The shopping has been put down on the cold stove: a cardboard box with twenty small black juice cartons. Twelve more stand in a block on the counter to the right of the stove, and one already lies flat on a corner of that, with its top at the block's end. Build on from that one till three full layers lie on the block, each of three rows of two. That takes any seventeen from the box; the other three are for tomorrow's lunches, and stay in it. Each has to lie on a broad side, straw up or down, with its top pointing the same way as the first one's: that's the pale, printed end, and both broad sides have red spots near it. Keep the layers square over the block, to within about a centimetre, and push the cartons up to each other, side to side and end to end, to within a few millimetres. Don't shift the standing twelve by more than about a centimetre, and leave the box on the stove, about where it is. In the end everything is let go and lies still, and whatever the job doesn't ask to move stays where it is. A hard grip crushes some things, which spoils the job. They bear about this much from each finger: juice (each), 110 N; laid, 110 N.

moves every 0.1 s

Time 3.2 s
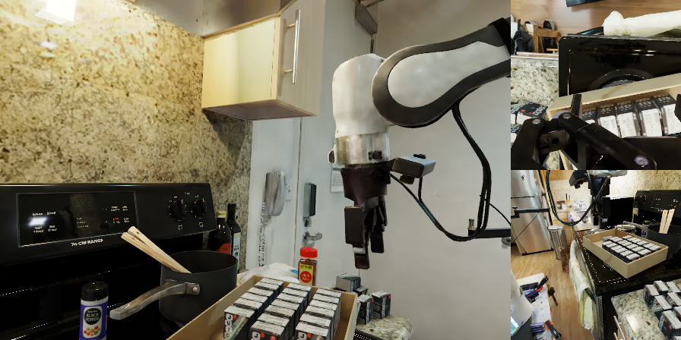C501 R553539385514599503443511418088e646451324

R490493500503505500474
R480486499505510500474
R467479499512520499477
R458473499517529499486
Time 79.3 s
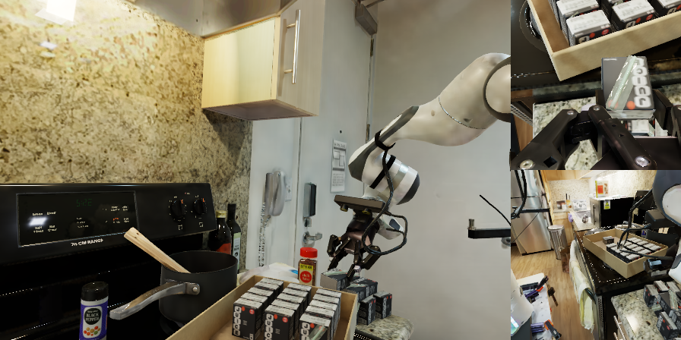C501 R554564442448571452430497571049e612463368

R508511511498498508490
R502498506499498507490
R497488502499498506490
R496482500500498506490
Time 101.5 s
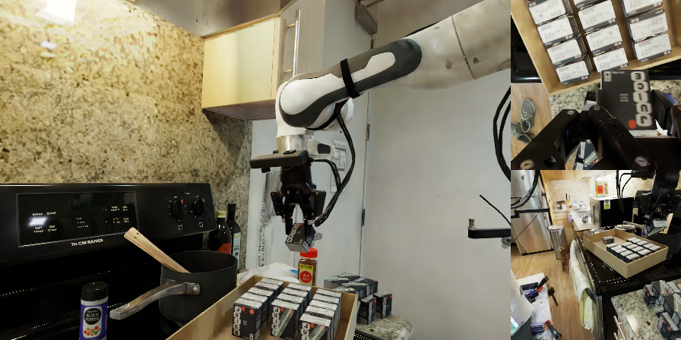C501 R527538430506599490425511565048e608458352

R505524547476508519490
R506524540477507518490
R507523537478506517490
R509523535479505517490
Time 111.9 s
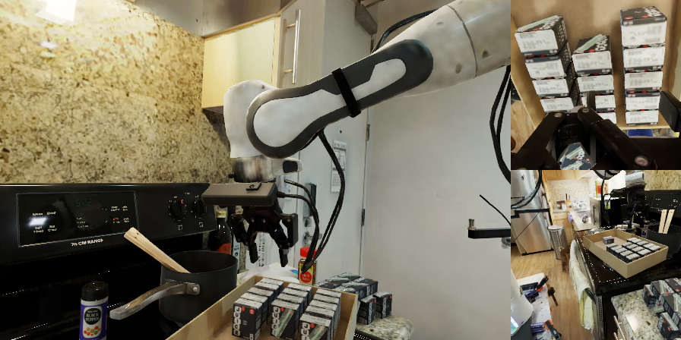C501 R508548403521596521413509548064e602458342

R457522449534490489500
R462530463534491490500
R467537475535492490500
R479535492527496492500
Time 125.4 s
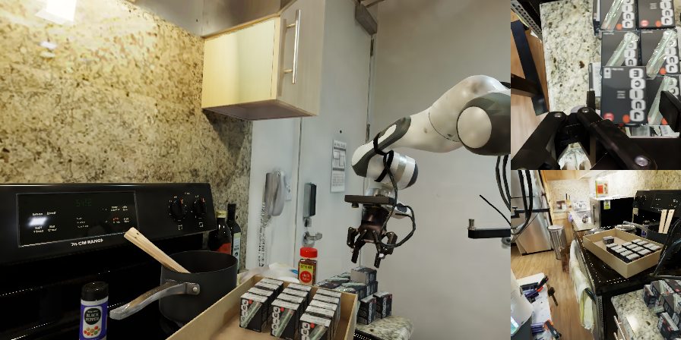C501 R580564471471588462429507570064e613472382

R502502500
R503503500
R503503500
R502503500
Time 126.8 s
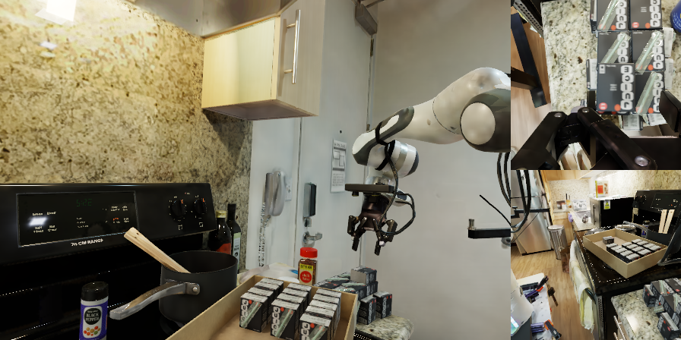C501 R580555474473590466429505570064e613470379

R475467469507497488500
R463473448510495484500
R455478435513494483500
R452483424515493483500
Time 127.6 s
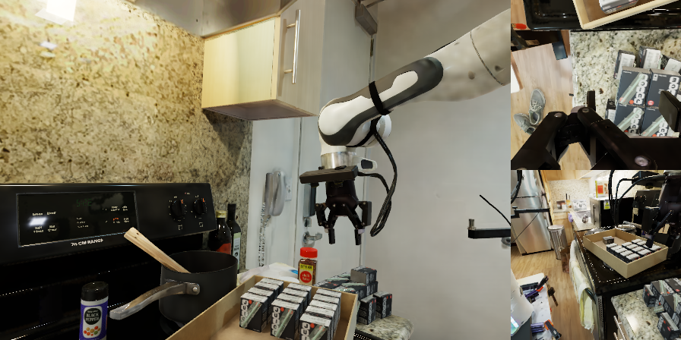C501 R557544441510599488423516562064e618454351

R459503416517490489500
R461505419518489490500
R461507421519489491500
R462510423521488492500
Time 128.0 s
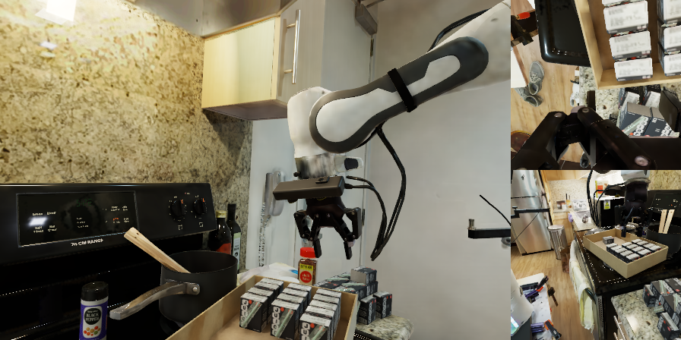C501 R543545412526596510418516555064e623451340

R462512424522488492500
R463517426524488493500
R464520427526487493500
R468528437530486494500
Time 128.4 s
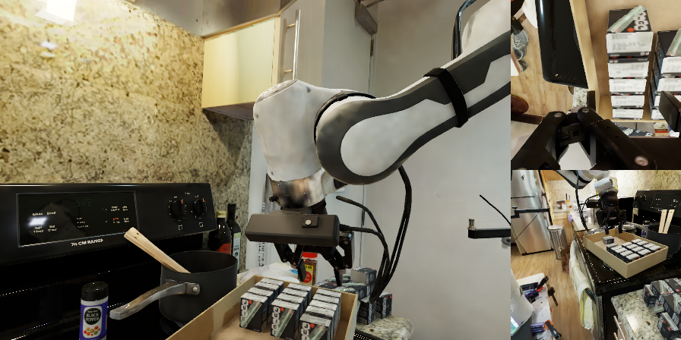C501 R532550388530587538412510547064e621451335

R472536446533486494500
R482534468527490496500
R490529486520493497500
R495517501511497498500
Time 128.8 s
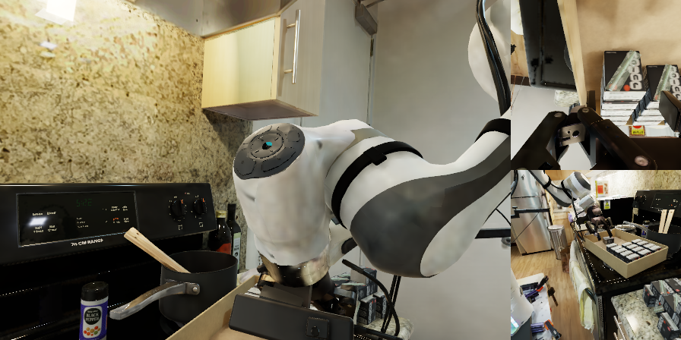C501 R527560376527572564407501538064e615452331

R498506507505499499500
R498500505
R498498502
R498498502
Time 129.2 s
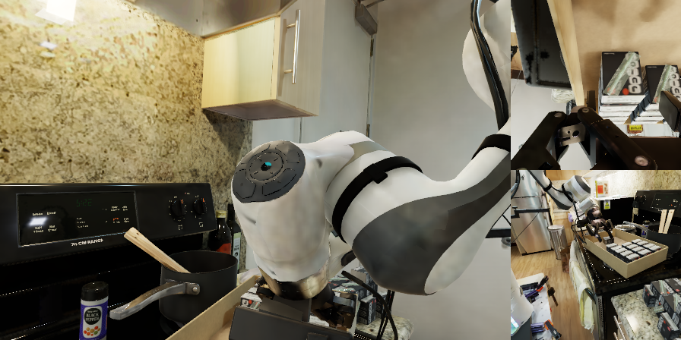C501 R527561377526570566407500537064e613453332

R498498502
R498498501
R498498501
R498498500
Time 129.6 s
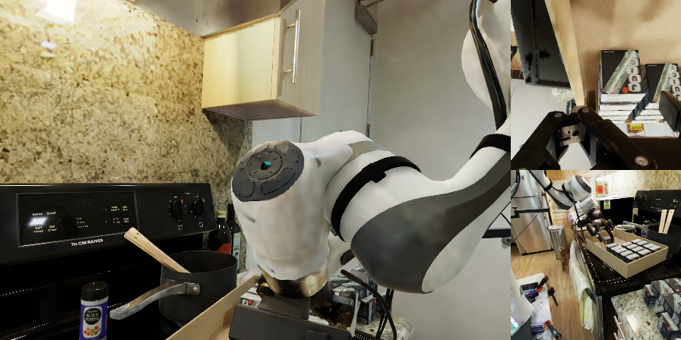C501 R527561378527570566407500538064e613453332

R498499499
R499499499
hold
hold
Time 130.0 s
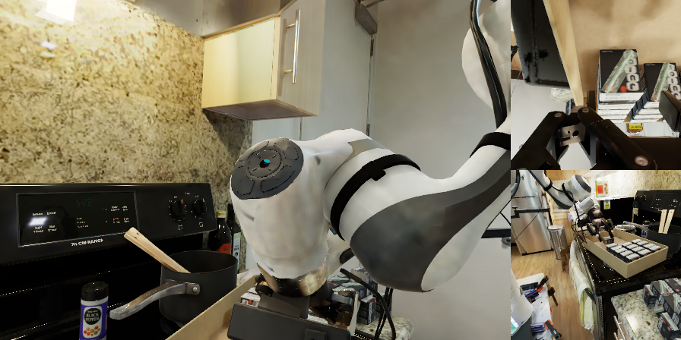C501 R527560377526570566407499538064e613453332

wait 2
R501503501
R502506503
R503508504
R503510505
R503512506
R503513506
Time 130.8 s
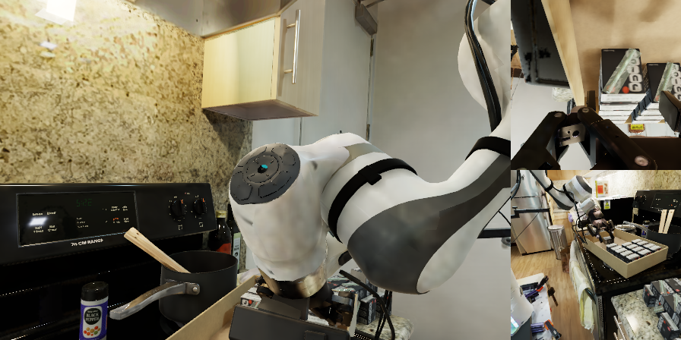C501 R528561379528569566408501538064e612453332

R503514506
R502515506
R504519509
R506522511
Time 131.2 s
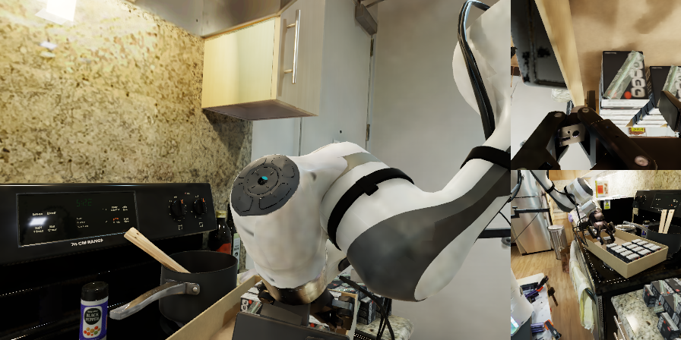C501 R528564381528569567407502538064e611454333

R506523513
R506522513
R502517509
R499512505499500503500
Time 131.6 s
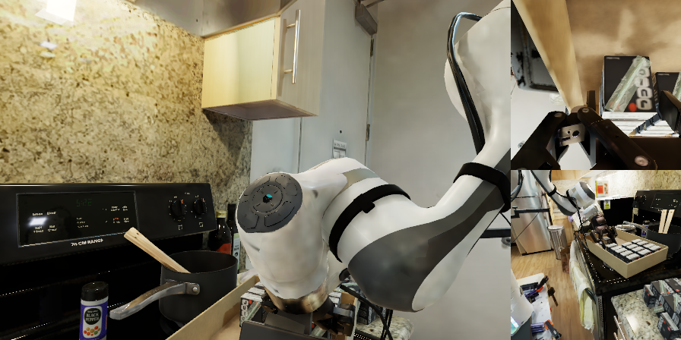C501 R530568384529569566407503537064e610454334

R497508501500500503500
R497506499500500503500
R496504497500500503500
R496503495500500503500
R496503495500500503473
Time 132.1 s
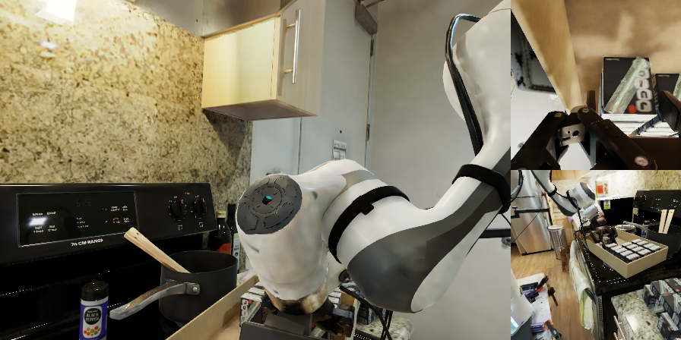C501 R530568385529569566407503537062e610454334

R496503496500500503473
R496503496500500503477
R496503496500501503486
R497503497500501503489
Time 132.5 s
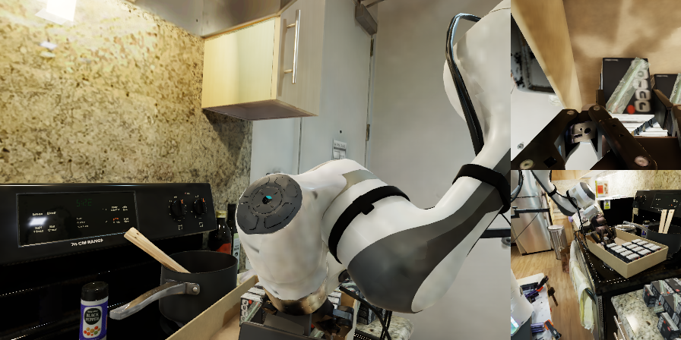C501 R529568384528569566407502537048e610454334

R497503497500500503489
R497503497499500502489
R497503497
R498503497
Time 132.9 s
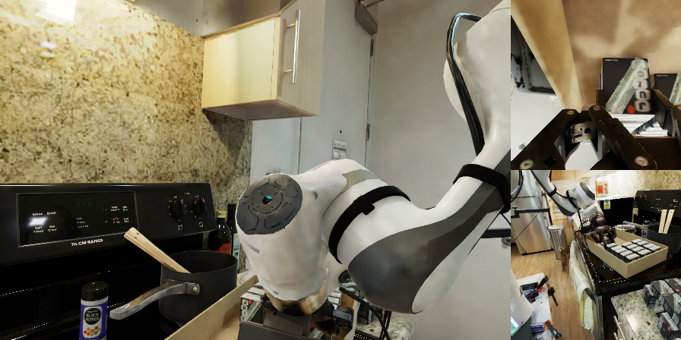C501 R529568384528569567407501538048e610454334

R498503498
R498503498
R492493494499500503490
R485482490500500505490
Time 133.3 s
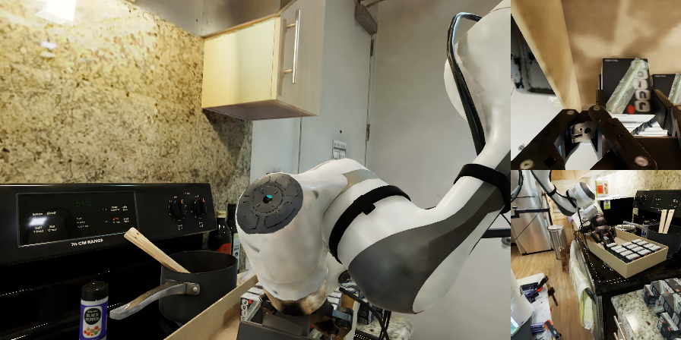C501 R528568383526570567407499537048e610454334

R485470487498500505490
R491457488497501502490
R498440494491504502490
R502427499486505501490
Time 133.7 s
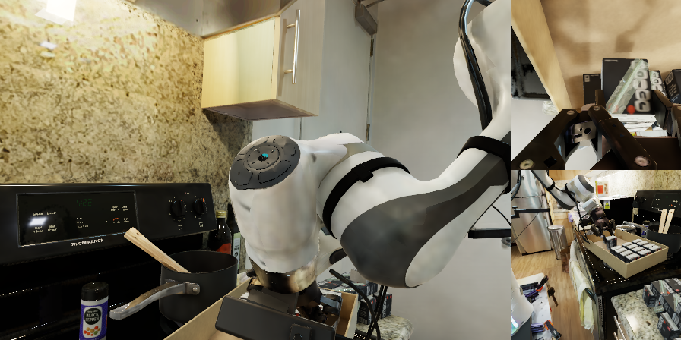C501 R521560378521575562408494538048e613453333

R510419522473509504490
R517418544463512507490
R528437569459513509490
R536457583459514509490
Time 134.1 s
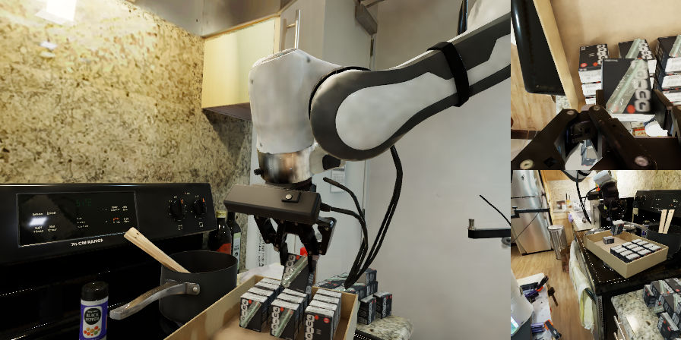C501 R523540391518594531414500551048e623451335

R541478585464512507490
R541491581468511506490
R538498577473509506490
R536501576476508506490
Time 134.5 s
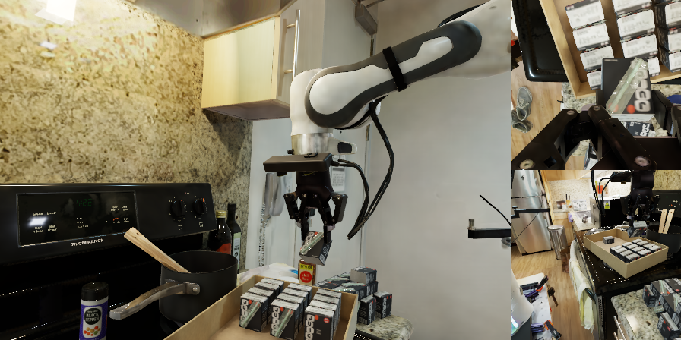C501 R536537419509600500422507562048e621452343

R534503573479507505490
R533503570481506505490
R533505569483505505490
R534506570485504506490
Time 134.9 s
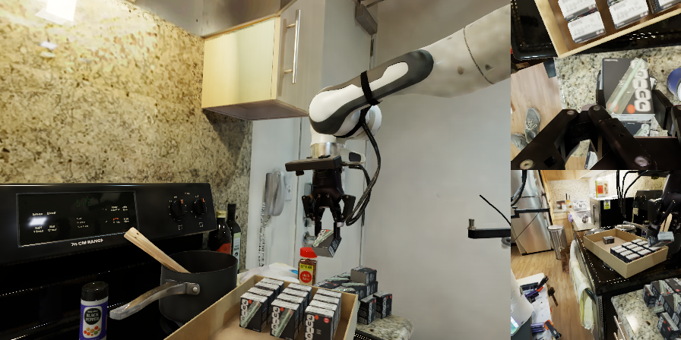C501 R547539442501599485428512569048e614457355

R535507571486504506490
R535508572487503507490
R533510568488502507490
R531512564489502507490
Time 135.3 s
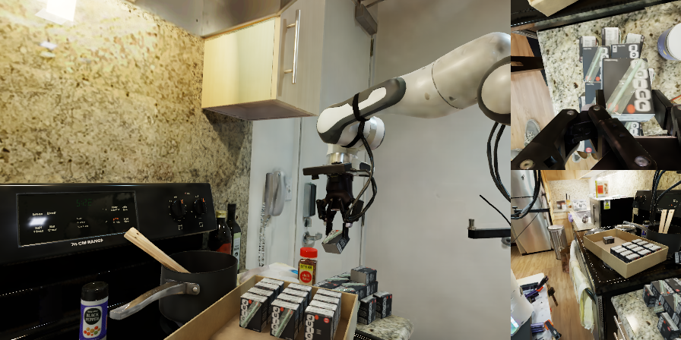C501 R557543462494597478432512573048e609464368

R525514554490500506490
R521515545490499506490
R514515532490498505490
R510514523491497505490
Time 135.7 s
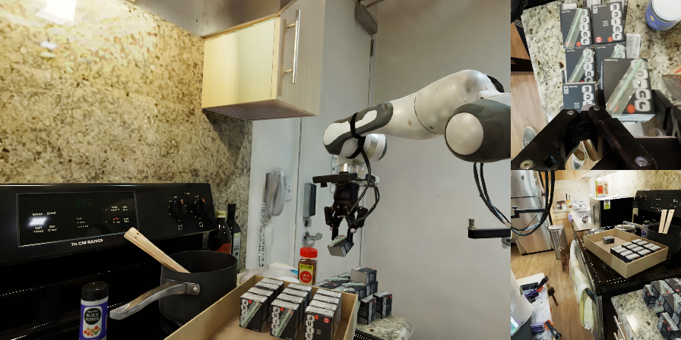C501 R565549479488595473435514575048e607475383

R505512513491496504490
R502509505491496504490
R500502499493496504490
R500497496494496504490
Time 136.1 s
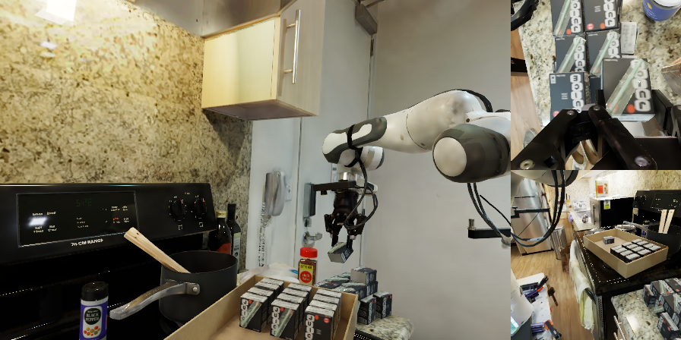C501 R566556484487594469435516575048e606484390

R500492493495496504490
R500489491495496504490
R500489491495496504490
R501490490494497504490
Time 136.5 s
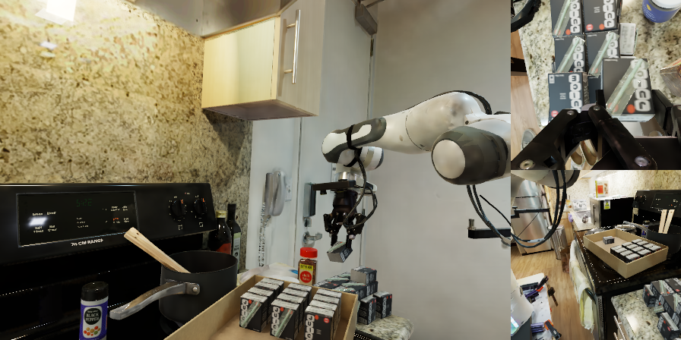C501 R566555484487594468434516574048e607485391

R502493492495497503490
R502497494496498502490
R501500496
R499501497
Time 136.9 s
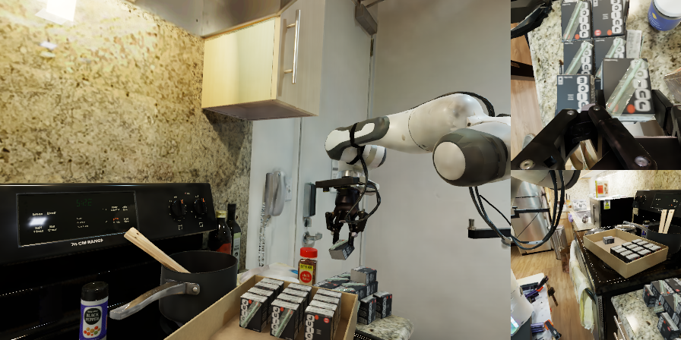C501 R567553483485592464432517572048e608485392

R498501498
hold
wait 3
R503508499
R505516498
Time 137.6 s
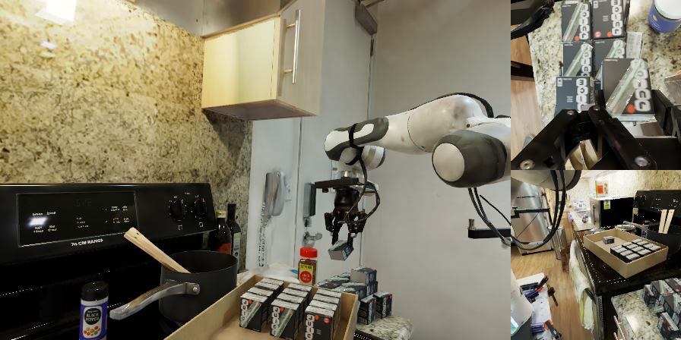C501 R566554482485592463432517571048e608486393

R506522497
R508527496
R507525496
R507521494
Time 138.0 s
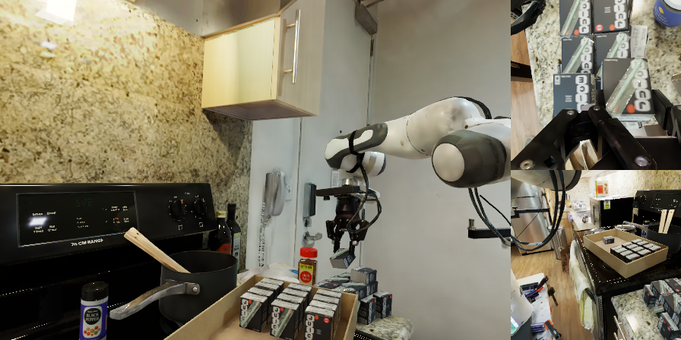C501 R568560482485591462432518571048e608486393

R506515494
R506509494
R505504494
R505501495
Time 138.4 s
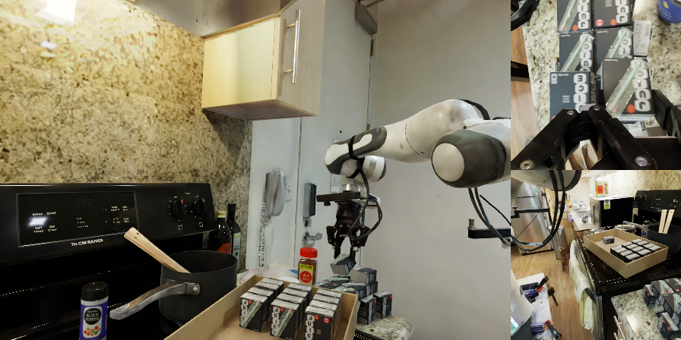C501 R568564481485591462432519571048e607486392

R505499495
R505498495
R504499495
R505500494
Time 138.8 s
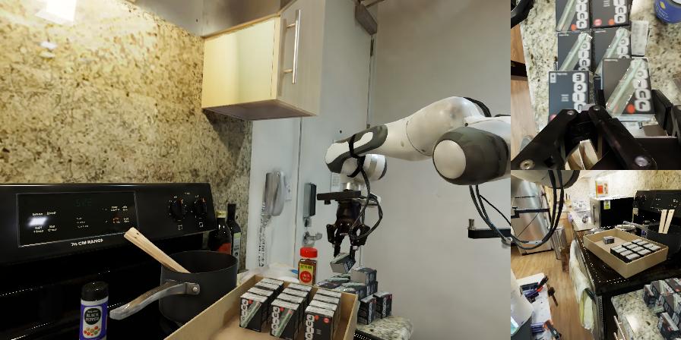C501 R568562482485592464432516572048e607484391

R505503493
R506506494
R505507496
R503506498
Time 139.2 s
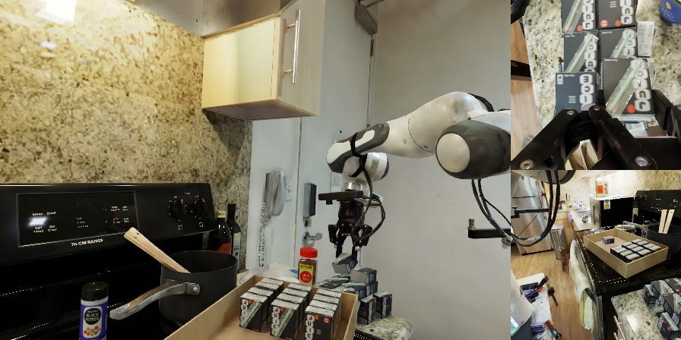C501 R569563480485592464432517572048e608482390

R501503500
hold
R499499502
R499499502
R499499502
R500499502
R500499502
R500499502
R500499502
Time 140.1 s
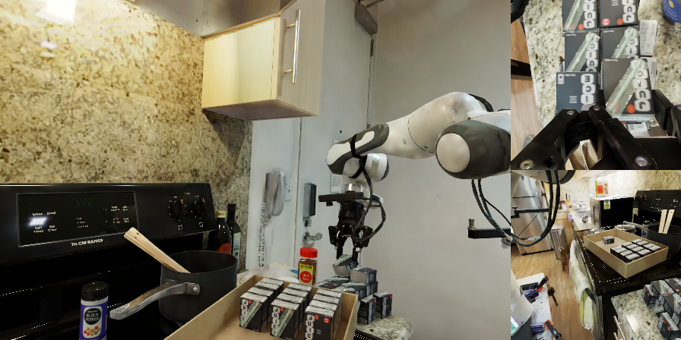C501 R569564480485592464432517571048e607482390

R500499502
hold
hold
hold
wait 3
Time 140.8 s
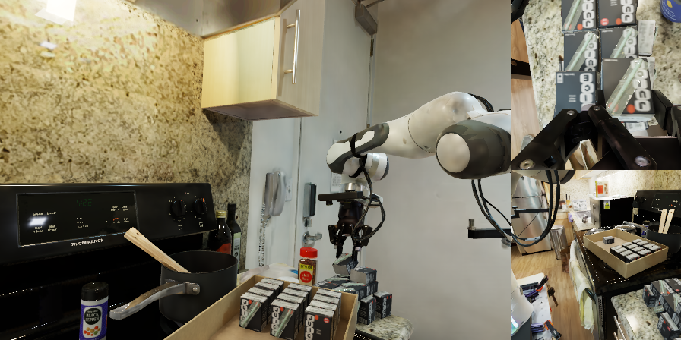C501 R569563480485592464432517571048e607482390

R500501500499500500516
R500501500499500500516
R499501500499500500515
R499502500500500500507
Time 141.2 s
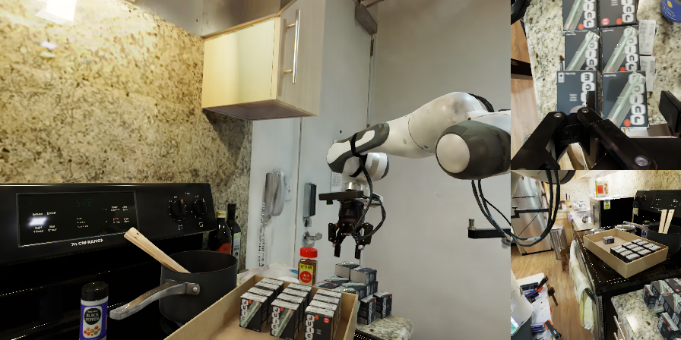C501 R570563480485592464432517571065e608482390

R499503500
R499503500
R499503500
hold
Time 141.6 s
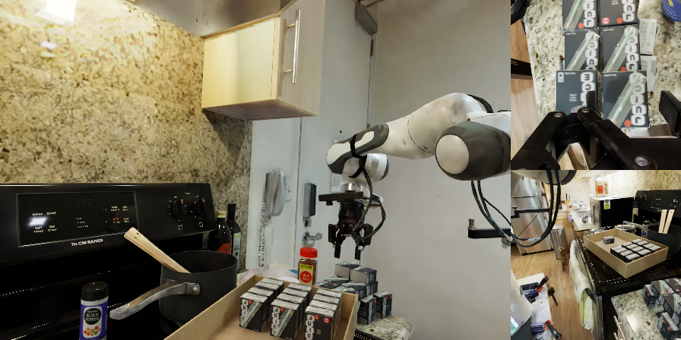C501 R570563480486592464432518571064e607483390

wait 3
R496504498
R494509495
R493511494
R493512493
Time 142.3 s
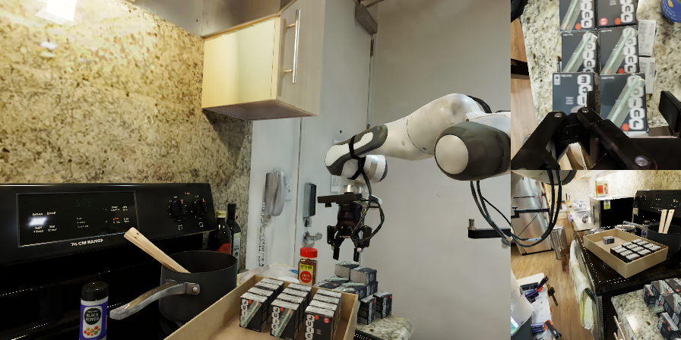C501 R568565480486592464432517571064e607483390

R497509492
R500505492
R504502491
R506500489
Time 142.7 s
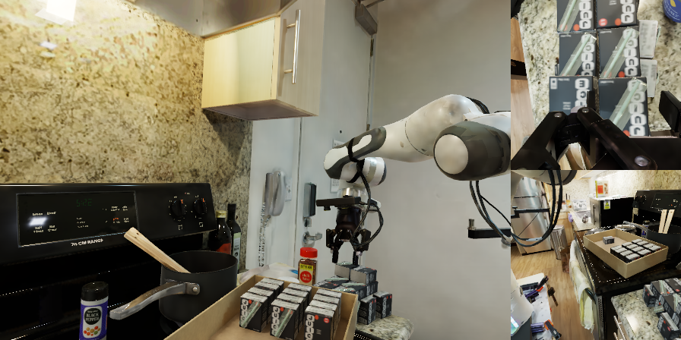C501 R568567479486592464432518571064e606483389

R507499488
R507497487
R506496488
R505496489
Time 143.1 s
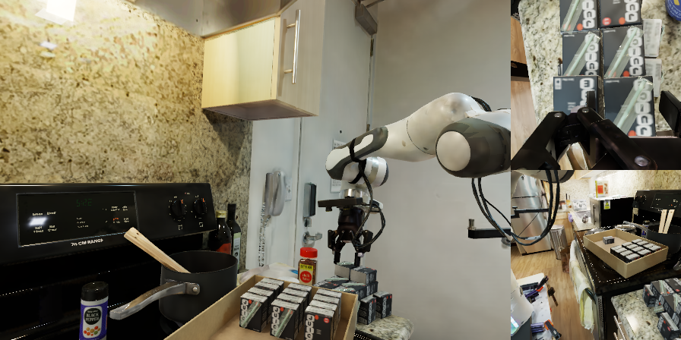C501 R569568478486592464433518572064e607482389

R504497490
R504497491
R503498492
R504498492
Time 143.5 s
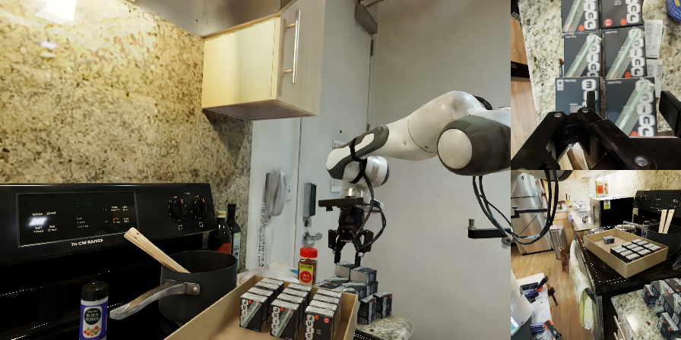C501 R569567478485592464433517572064e607480388

R504498492
R503499493
R503500496
R502501497
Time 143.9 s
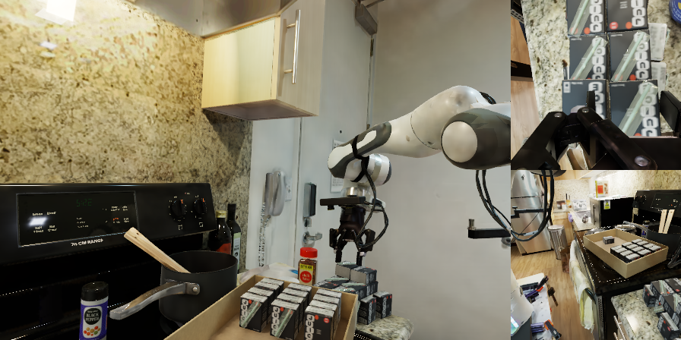C501 R570566476485592465432516572064e608478386

R502502499
R501502499
R501503500
R501503500
R501503500
R501502500
R501502500
R501502500
R501502500
R497500505
R493498510
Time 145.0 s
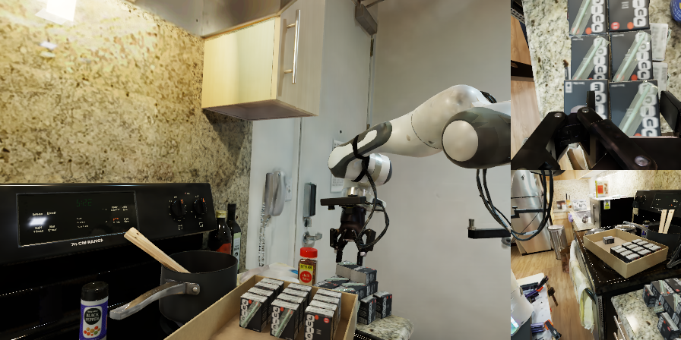C501 R570566476485592465432516571064e608478386

R492490511
R491481511
R490469506501500498500
R489459501503500497500
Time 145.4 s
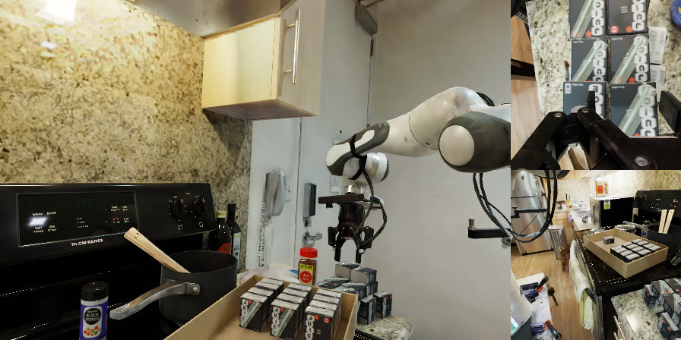C501 R569564476487592463431518570064e607479386

R482456490507499494500
R475455479510498492500
R463457460513497489500
R455461446515496488500
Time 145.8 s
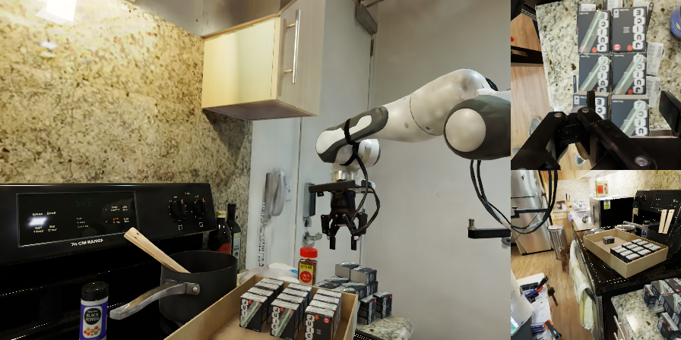C501 R563554470499596471430520568064e605473378

R450469433517494487500
R449475425518493487500
R450482421519492488500
R451487421519491490500
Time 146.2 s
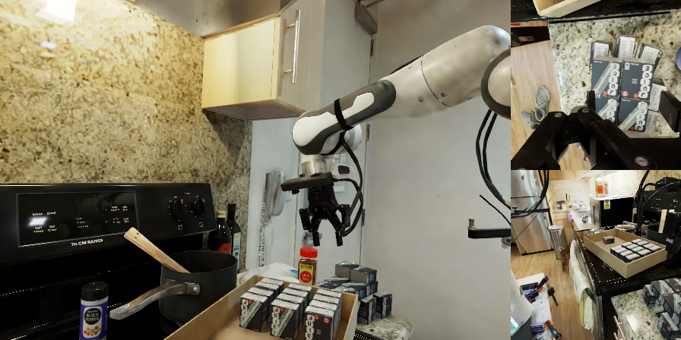C501 R549548453516598486427521565064e603463362

R452493421520490491500
R453496421520490492500
R454499423521490493493
R454501425522489493493
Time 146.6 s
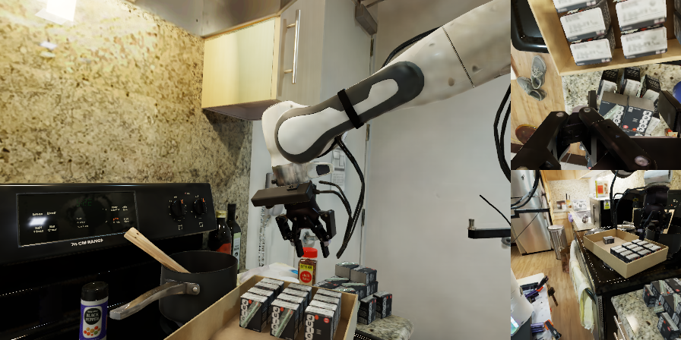C501 R534549425531594510421520558060e606457348

R455504428523488494495
R455507429525488495500
R456511433526487496500
R457514436527487497500
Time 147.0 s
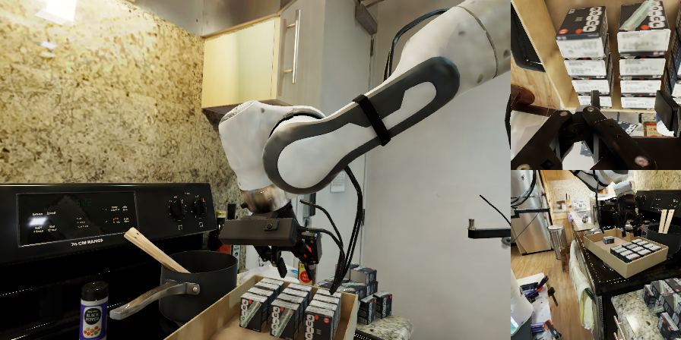C501 R524552405538586534416516552057e606456341

R462520444530486497500
R465526453533486497500
R475526472529489499500
R483523488523492500500
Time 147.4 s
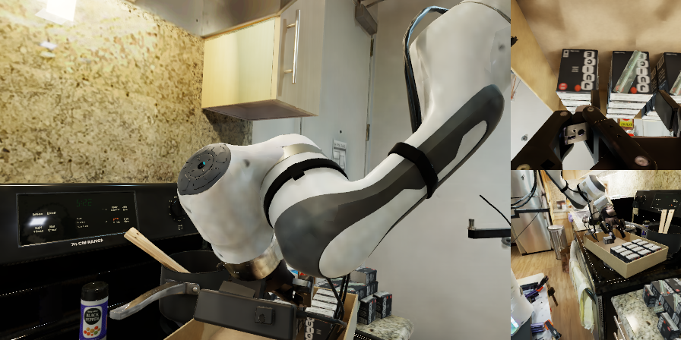C501 R516561388533566567408506539057e600458334

R489512500513496502500
R491501505507499503500
R491494503502500504500
R491492501501501504500
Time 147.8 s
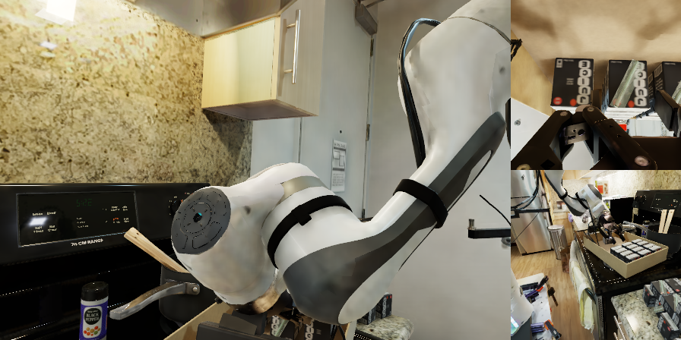C501 R516565389531560574407504537057e596460332

R491492500500501504500
R491492500500501504500
R492493499500501504500
R493494499
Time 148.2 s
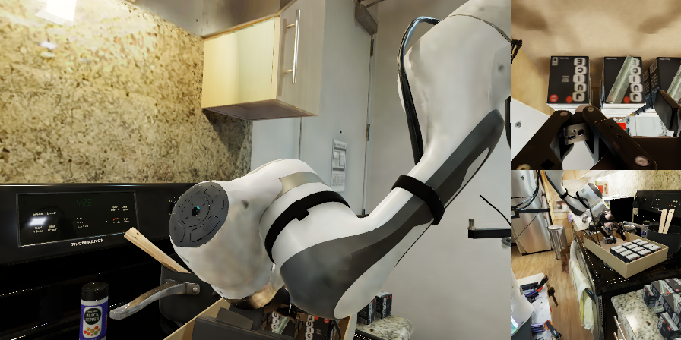C501 R514563389531560574407501538057e596460333

R496497498
R498499498
R500501498
R501502499
